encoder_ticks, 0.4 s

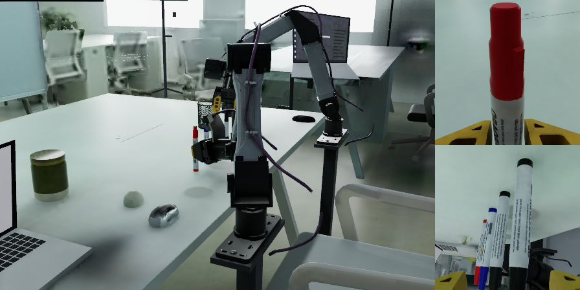R joints 18 109 79 -54 -45 90, 314 -176 115, -15 69 -70, -95 -31 -11, 45. L joints -65 120 37 66 -49 -11, 291 76 69, 95 -25 -19, -26 -97 -2, 15. Camera -296 1189 468, 41 -87 -29, -91 -42 0
2250,3289,2943,1437,1537,3071,45,1310,3410,2473,2799,1491,1917,15

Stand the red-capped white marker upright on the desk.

2250,3289,2943,1437,1537,3071,45,1311,3408,2473,2805,1493,1916,45
